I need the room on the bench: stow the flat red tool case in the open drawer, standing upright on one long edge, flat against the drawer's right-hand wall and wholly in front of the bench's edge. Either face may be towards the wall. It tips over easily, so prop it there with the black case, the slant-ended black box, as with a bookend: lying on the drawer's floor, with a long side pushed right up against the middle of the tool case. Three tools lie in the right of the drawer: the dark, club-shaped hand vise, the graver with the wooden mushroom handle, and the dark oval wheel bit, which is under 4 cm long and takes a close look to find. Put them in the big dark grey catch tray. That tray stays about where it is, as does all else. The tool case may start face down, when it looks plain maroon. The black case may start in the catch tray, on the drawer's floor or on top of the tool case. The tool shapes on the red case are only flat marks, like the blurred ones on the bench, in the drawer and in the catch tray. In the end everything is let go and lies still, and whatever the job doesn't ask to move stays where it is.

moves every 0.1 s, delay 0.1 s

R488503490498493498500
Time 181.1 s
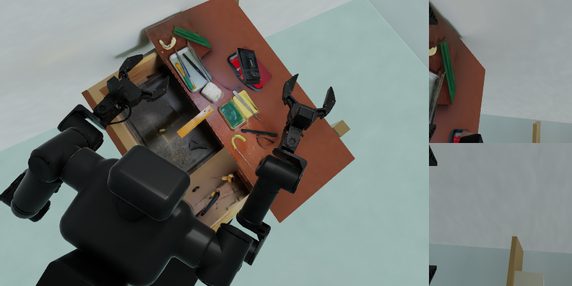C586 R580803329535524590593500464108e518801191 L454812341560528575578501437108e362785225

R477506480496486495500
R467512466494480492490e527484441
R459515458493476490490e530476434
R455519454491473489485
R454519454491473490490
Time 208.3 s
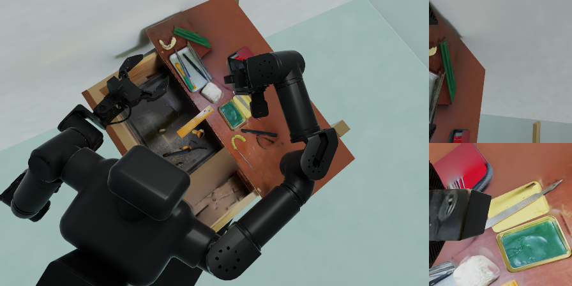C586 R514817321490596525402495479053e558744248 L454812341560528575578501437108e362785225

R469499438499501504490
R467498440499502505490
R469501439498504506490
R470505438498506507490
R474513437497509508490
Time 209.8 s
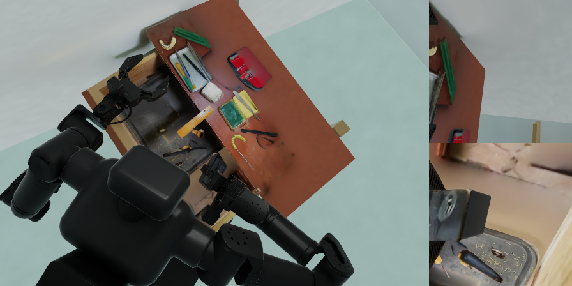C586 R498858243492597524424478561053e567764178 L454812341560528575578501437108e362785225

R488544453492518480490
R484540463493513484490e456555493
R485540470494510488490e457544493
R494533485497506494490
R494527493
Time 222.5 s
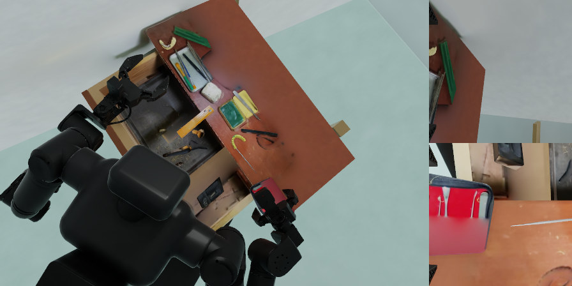C586 R549838228501595531582481555106e511759130 L454812341560528575578501437108e362785225

R475512495513505478481
R473511495513504478485
R476509492513503478481
R477507492513502478486e480477498
R480504490513501478480e494489499
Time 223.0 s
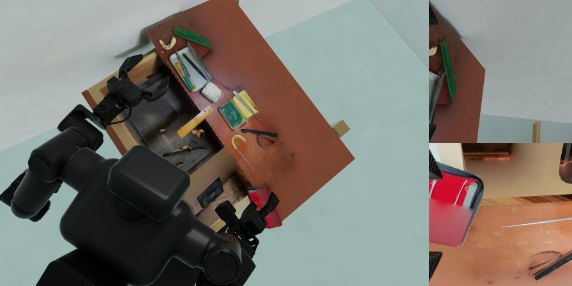C586 R543839227546571554563431536080e488746126 L454812341560528575578501437108e362785225

R480503491513499478485
R482504486513497478477
R485505482513496478481e511519502
R490506474512491480474e529519498
R492506471511486481480
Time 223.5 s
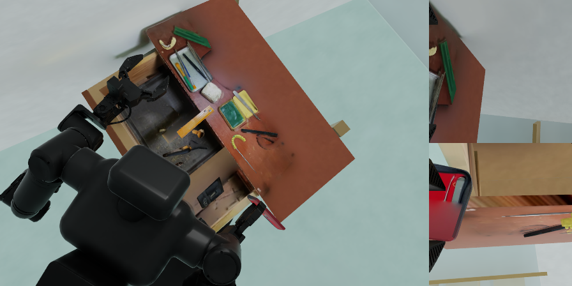C586 R538834221564525572522403513055e488748127 L454812341560528575578501437108e362785225

R497508470507487485479
R499510475505489488486
R499509487501494495491
R500508497498498500495
R498506501
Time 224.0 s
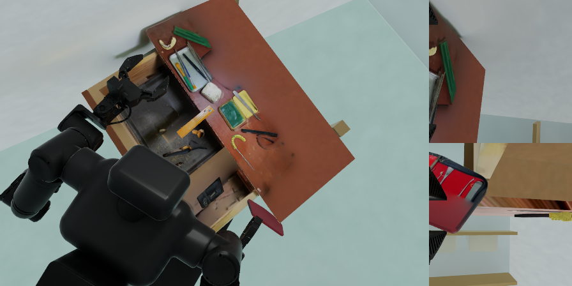C586 R538834211556505582502400504038e497753127 L454812341560528575578501437108e362785225

R498506501
R498506501
R498506501499500501506
R498506501
R498506501e505501500
R497506501e506500499
R496506502
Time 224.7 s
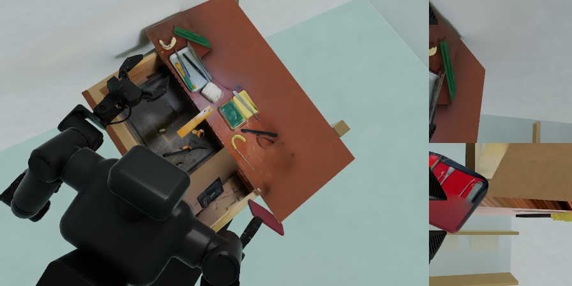C586 R538835211557505582502400504037e497753127 L454812341560528575578501437108e362784225

R497505502
R497505502
R497506502 L509498486501505500495
R496506502 L517496472503511500495
R496505501 L527495456504517501489e472481512
R496505501 L532495447504521502491e470481517
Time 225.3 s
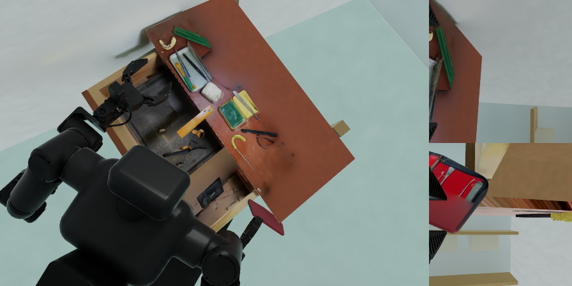C586 R538835211557504582502400504037e498753127 L460810332570525567568504427103e358781227

R496506501 L535498441505523501486
R496506501 L536499441505522500490
R496505501 L535507441504522501486
R497505502 L535509441504523501490
R497506502 L534513443505522501486
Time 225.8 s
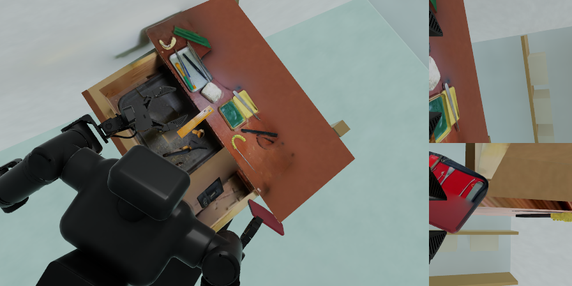C586 R538835211557504582502400504037e498753127 L478810302591522535533513407084e350779235

R497506502 L534515444505522501490
R496505502 L534519444504522501487
R496505501 L534520445505521501491
R497506501 L534521445505521501487
R497506502 L534520445505522500490
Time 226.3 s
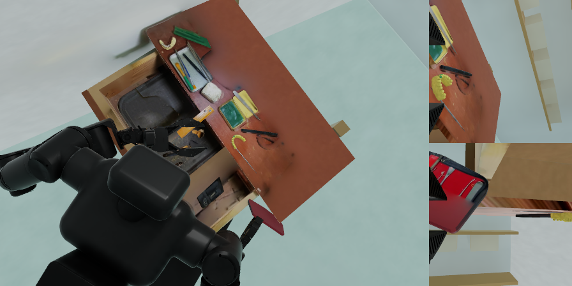C586 R538835211557504582502400504037e498753127 L496820273597523500495523403067e356787246

R496505502 L534520446505522500487
R496505501 L534520446505521500490
R497506501 L534519445505521500487
R497506502 L534520445505522501490
R496505502 L534519446505521501487
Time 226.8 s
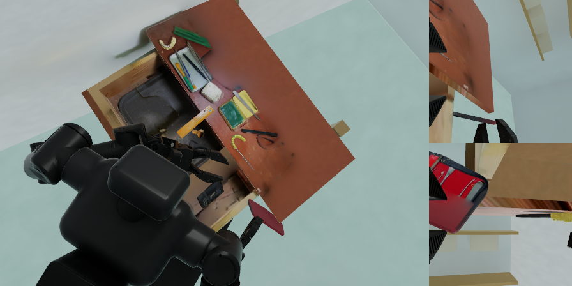C586 R538835211557504582502400504037e498753127 L513830244590525465458531415049e373799255

R496505501 L533519447505521500491
R497506501 L526516456504518500490
R497506502 L521514467504514501494
R496505502 L511508482502507501500
R496505501 L504502494e506501507
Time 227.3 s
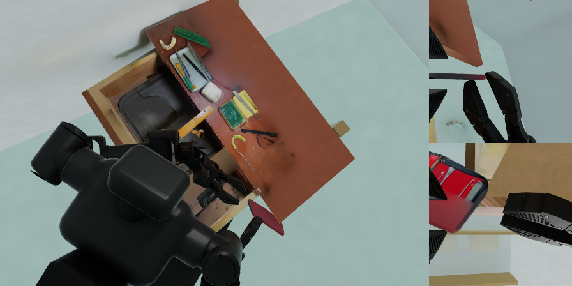C586 R538835211557504582502400504037e498753127 L525837225577529444437536431037e392806259

R497506501 L500502499e500500507
R497506502
R496505502
R496505501
R497506501
R497506502
R496505502 L506503495
R496505501 L512505490
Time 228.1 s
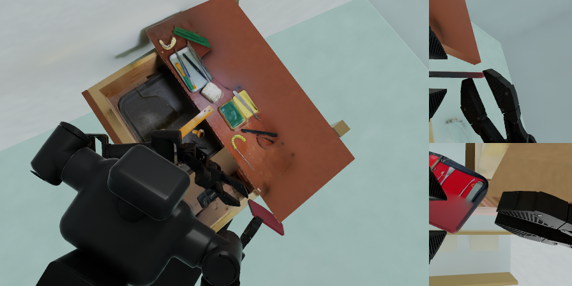C586 R538835211557504582502400504037e498753127 L525838224577529444437535431037e395806261

R497506501 L514504488500500499493
R497506502 L512504490500500499493e512501507
R496505502 L509504492501500500495e510500511
R496505501 L505503495
R497506501 L504502496
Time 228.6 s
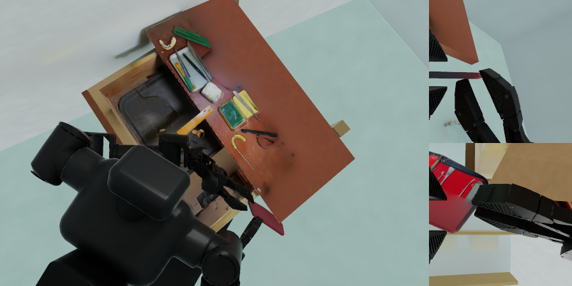C586 R538835211557504582502400504037e498753127 L531840220578529444437536431031e400807263

R497506502 L505502496
R496505502 L506500495
R496505501 L506501495e508500510
R497506501 L507501495e509499513
R497506502 L503503496
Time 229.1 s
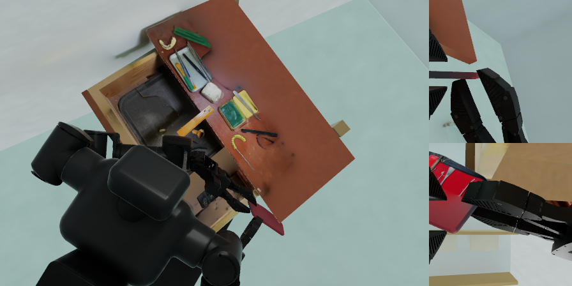C586 R538835211557504582502400504037e498753127 L534841218578529444437536431031e402807264

R496505502 L501502497500501500469
R496505501 L501499499500501500469
R497506501 L501498499500500500478
R497506502 L500498498500500500492
R496506502 L500498498500500499492
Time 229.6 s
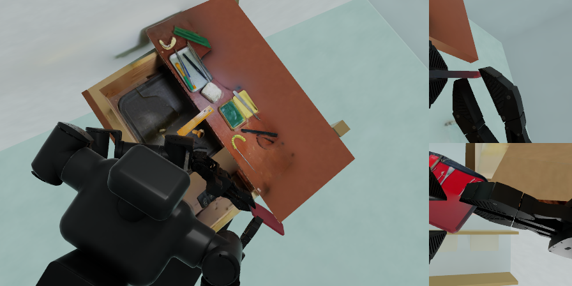C586 R538835211557504582502400504037e498753127 L534842218577530444437536431009e403807266

R496506501498499502500 L500498498499500499492
R496506501498499502500 L500498498
R496506501 L500498499
R496506501 L500499499
R496506501
R496506501
R496506501
R496506501
R496506501
R493504496498499502518
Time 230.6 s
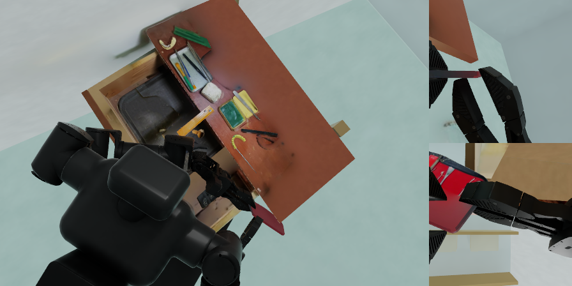C586 R538835211557505582502400504037e498752127 L534842218578529444437536431009e403807266

R490503492498499502518
R482498481499499501514
R478494471500499501506 L502500503e502499510
R475493475501498502500 L501501502e502499512
R474491485502497502500 L499502502
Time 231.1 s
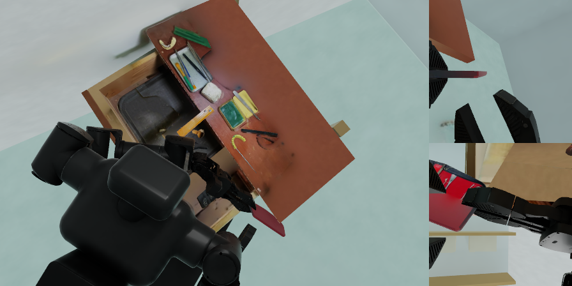C586 R530833202555506583503400505055e497749126 L534841217578528444437536431009e403806266

R479491499503496502494 L495491499
R484492507503496502493 L491481497
R489492512504496501492 L490477501492498505492
R490493512504496501495 L489479507483496510492
R492493513504496501494 L489482514478494514492e484498500
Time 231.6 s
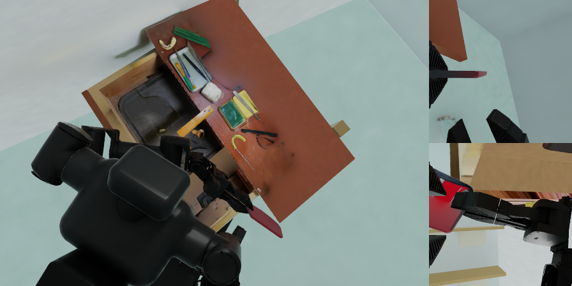C586 R522829204549502587505400500047e497746125 L530833218577527442436522426009e398806266

R492493513504496501495 L489485516475493516492e484498500
R493493513503496501494 L489485517474493516492
R493494513503497501500 L489487516474494517492
R495494512503497501500 L491488516474494517492
R496494512502497501500 L492489516474493516492
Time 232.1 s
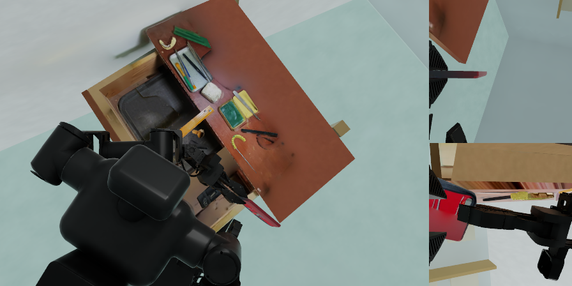C586 R519825209544498590507400495040e498747125 L524826226576522439447466422009e391806262

R499495511 L493490514474493516492
R500495510 L494492514474493517492
R502496509 L496492514474493517492e502500492
R503497508 L496493514474494517492e504501493
R503497507 L496496514475495517492
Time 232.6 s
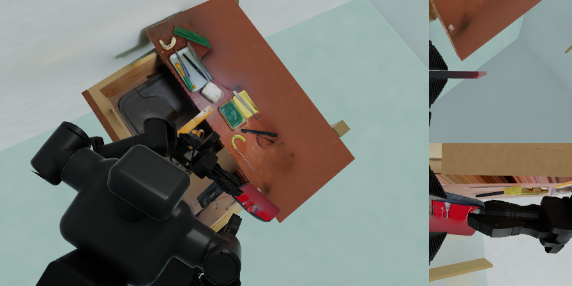C586 R519824214543498590508400494040e499747125 L521822234578515440474420446009e391805253

R504496507 L496495514474494517492
R502497505 L495496513474494516492
R501499502 L495496513475494516492e511499485
L496497510480496513492e507500494
R501500501501500500495 L496501506486498510492
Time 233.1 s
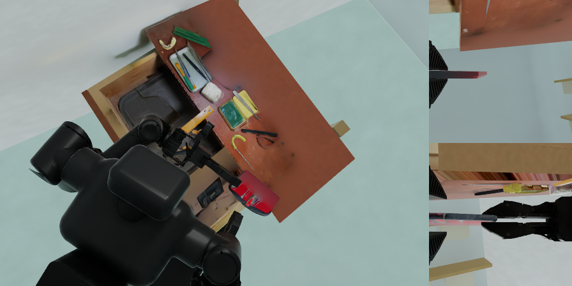C586 R520823215543498590508401494040e499747125 L519820242582511444505401489009e396805244

L499498500492499505492
L500498498e499500503
L499497496e497501508
L499498494501503500492
L500496494501503499492
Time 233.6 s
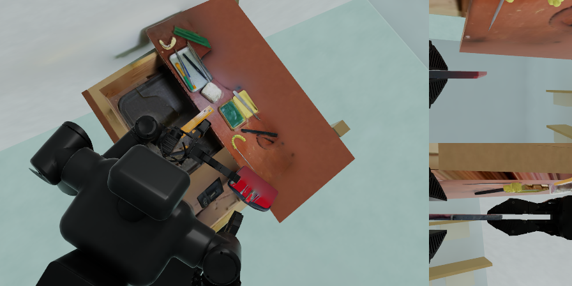C586 R520823216543497590508401493036e500747125 L519820243583511445509401494009e397805243

L500497494501503499492
L499498496
L499499498
hold
hold
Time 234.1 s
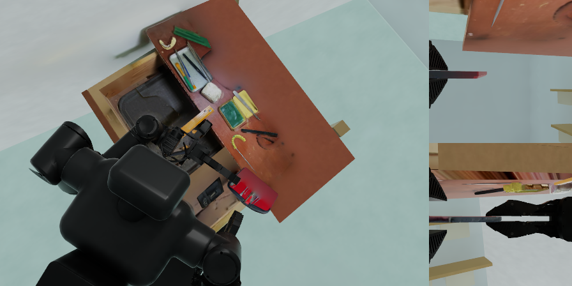C586 R520823216543497590508401493036e500747125 L519819241582510443508401493009e397805243

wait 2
R505498508500498500500
R510496515
R509495512
R507496511500499499500
R508498513
R509496513
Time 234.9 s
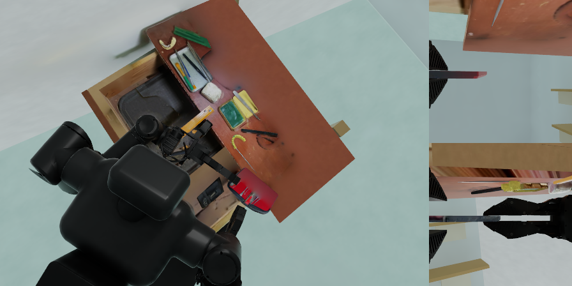C586 R523822222540498592508401494036e502748125 L519819241582510443508401493009e397805244

R506497508
R505498506501500500490
R505499507500500500490
R504499508500500499492
R504499508
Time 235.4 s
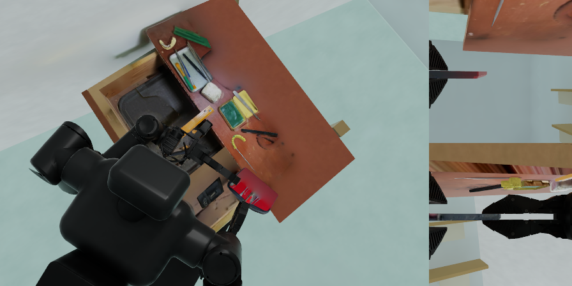C586 R525821226540497592508401494027e504749125 L519819241582510443508401493009e397805244

R504499508
R504498506
R503499503500500500474
R502499501500500500474
R501499501500500500483
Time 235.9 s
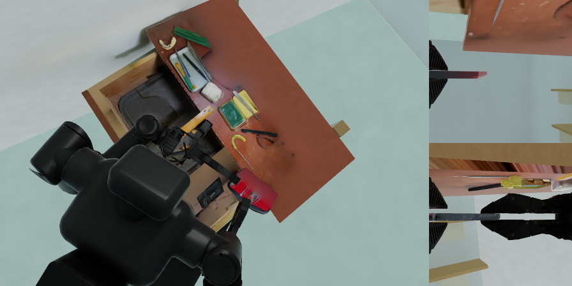C586 R526821228540497592508401493009e504750126 L519819242582511443508401493009e397805244

R501500501500500500492
R501500501500500500492
R501500501500500499492
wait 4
L499500499500500500514
L498500500500500500514
L493499504500500500522e485501514
L489500509500500500515e479500521
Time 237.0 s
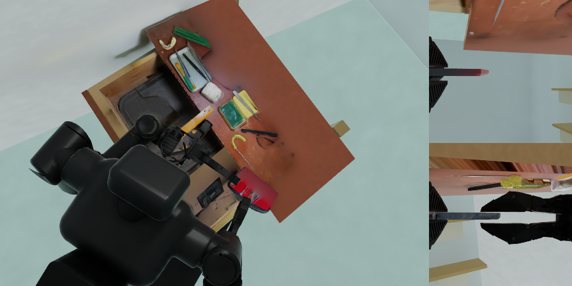C586 R526821228540497592508400493009e504750126 L518818242582509443507400494023e395805246

L479501518502500501516
L471496525502499500510
L469495542513498498510e463493535
L471492551522498495506e460489546
L475485556529499493507
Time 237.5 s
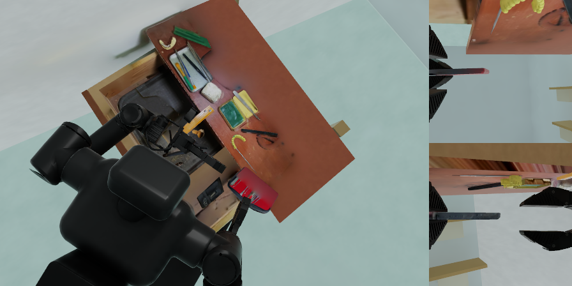C586 R526821228540497592507401493009e504750126 L504815257582515445503402479041e380802258

L477484558530499493505
L478483560530498492506
L478483559530498492500
L482485547525498494500
L486489537519498495500
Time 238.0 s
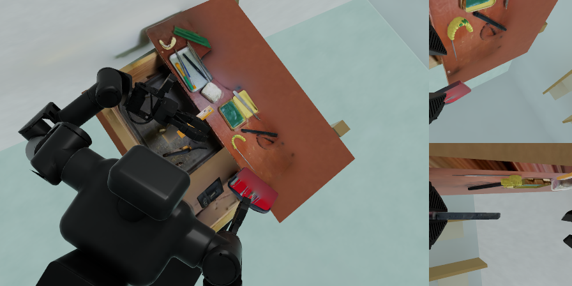C586 R526821228540497592507401493009e504750126 L492808284586529458493425434047e367795274

L492495520510499497500
L497499508503499500500
L500500503
L501500503
L501499504
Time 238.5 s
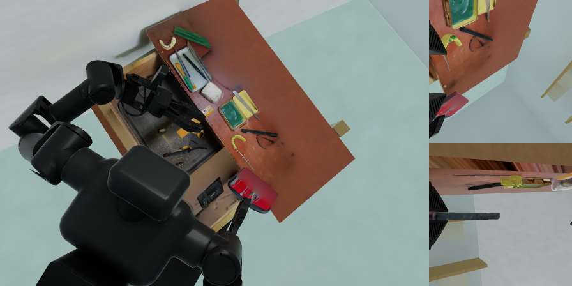C586 R526821228540497592507401493009e504750126 L490807287586530460491431429048e363791277

L501499504
L500499503
hold
hold
hold
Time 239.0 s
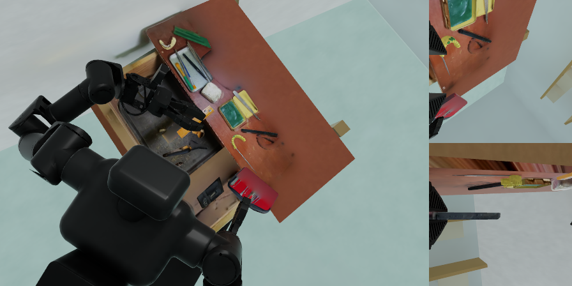C586 R526821228540497592507401493009e504750126 L490806288587530461492431428048e363791277

hold
R488508496495496496492
R476516493491492492492
R466524489486489489492
R462527488484487487492
R470523488481486488492
R479518490479487490492
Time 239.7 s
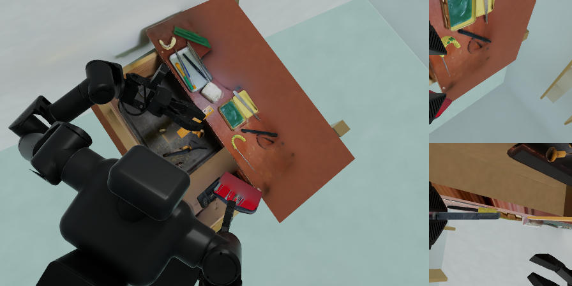C586 R511832223522515597485403518009e505746125 L490806288587530461492431428048e363791277

R488510492479487491492
R492508492479488491492
R495506493478488491492
R496505494478488492492
R498502495478488493492
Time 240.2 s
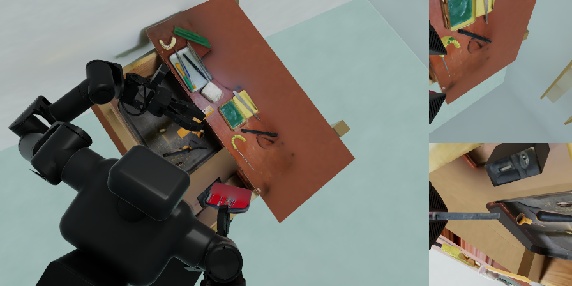C586 R508838219507551586462422549009e517732124 L490806288587530461492431428048e363791277

R500502495478488493492
R500501496478488493492
R500502497477488493492
R499503498477489495492e544492519
R498504500477489496492e545504521
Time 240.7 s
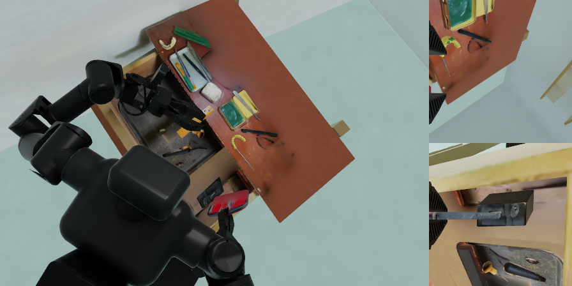C586 R510842215502583556443455569009e537724131 L490806288587530461492431428048e363791277

R496506502477488498492
R497508506478489499492
R497513512479491502492
R494518515478492506492
R494525517480495509492
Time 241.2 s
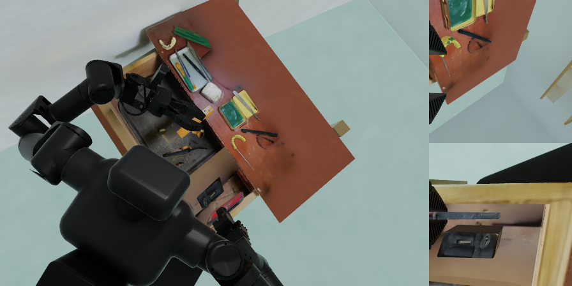C586 R506849216492598515435483574009e561735154 L490806288587530461492431428048e363791277

R496531512479496511492e556502646
R495531510480497511492e523504608
R494527515484499510492e506508576
R497515512494498505492
R500505503
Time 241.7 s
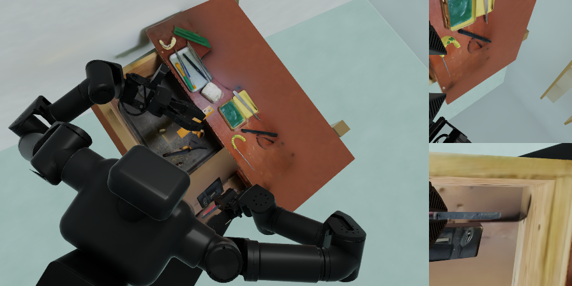C586 R503861221475596488436493576009e580739199 L490806288587530461492431428048e363791277

R499500498
R499500498
R499500498
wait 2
R499503499
R499506499
R500506500
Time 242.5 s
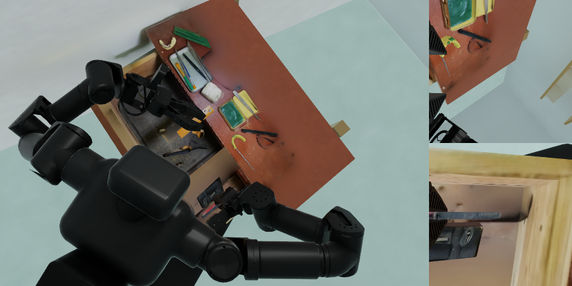C586 R503862220475596487435493575009e579740201 L490806288587530461492431428048e363791277

R500506501
R500507501
R500505501
R500504500
R500504501
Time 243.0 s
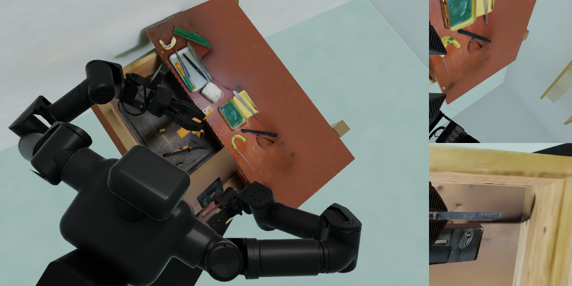C586 R503865220475596487435493575009e579742203 L490806288587530461492431428048e363791277

R500505501
R500505501
R500500500
R500500500
R500502501
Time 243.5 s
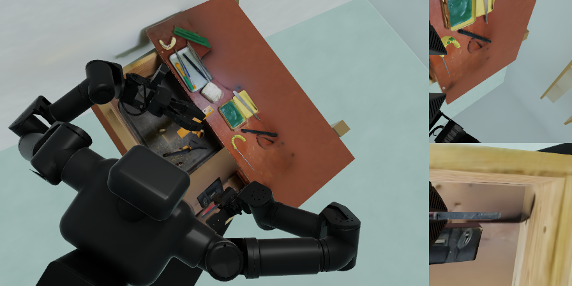C586 R503865220475596487435493575009e579742204 L490806288587530461492431428048e363791277

hold
R500500500500500500514
R500500500500500500509
R500500500500500500506
hold
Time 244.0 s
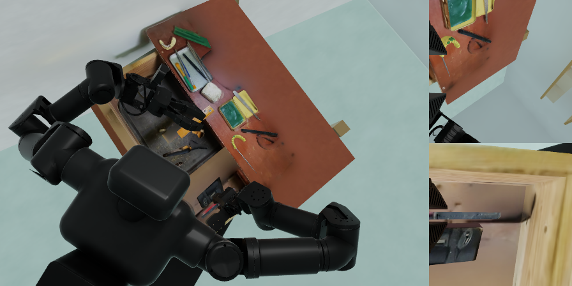C586 R502866220475596487435493575016e579742203 L490806288587530461492431428048e363791277

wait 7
R500489500
R500478500
R501472501
R501471502
R494481509498500503500
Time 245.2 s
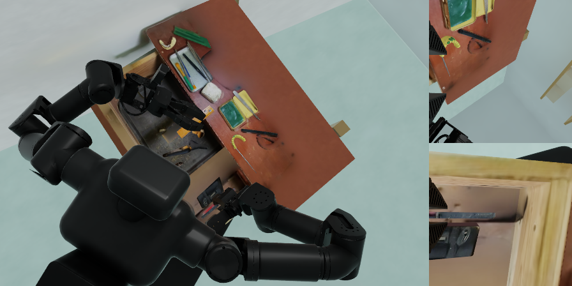C586 R502856219475596486434493575016e579739202 L490806288587530461492431428048e363791277

R488491515495500505500
R478509527494499505493
R466521531492499506493
R459525531494499504492
R456525529496499501495
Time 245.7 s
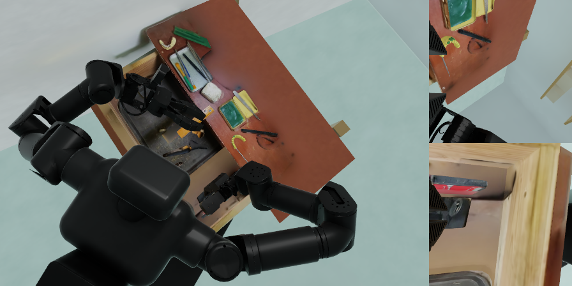C586 R487861232466591474435498576007e574745221 L490806288587530461492431428048e363791277

R460521521497499499491
R466518517499499498494
R482510507
R493502501
hold
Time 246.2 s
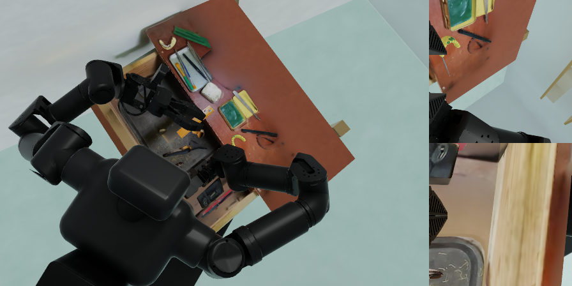C586 R476867238468591473435500576000e564755236 L490806288587530461492431428048e363791277

hold
hold
R503503499496500494500 L503494507
R506506498493499487500 L505488513
R505507499492497483500 L507483522
R505508498491497482500 L508480525
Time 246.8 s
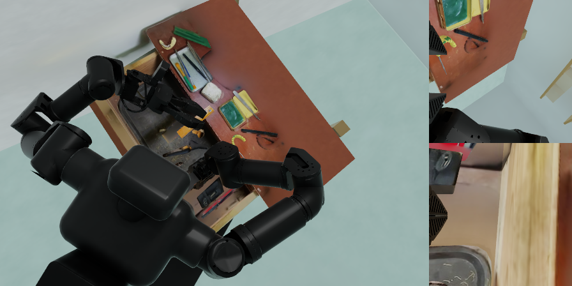C586 R480869236484592464435518574000e558757242 L491802292586531460492431428048e365792281

R505508499490497482500 L508482523
R506508499490497481500 L507484520
R505513500491497482500 L504491511
R503517498492498484500 L502497506
R504522496496499491500e479525496
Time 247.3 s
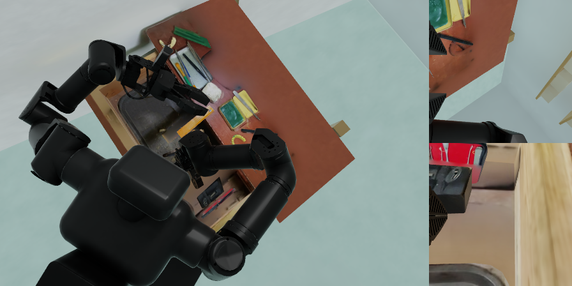C586 R483875236515584448444551565000e542764253 L494796299587531461492431428048e370792288

R504524494498499497500e495525485
R508516487
R510507486
R513502485
R514500484e517504484
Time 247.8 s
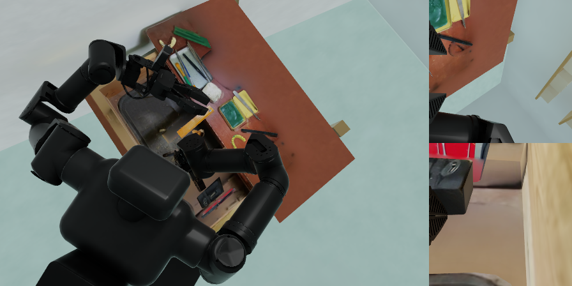C586 R487881231518583447444553564000e540771249 L494796300587530461492431428048e370792288

R515500485e518505482 Le497497503
R512500482 Le496497503
R511500483
R513500484
R510500490
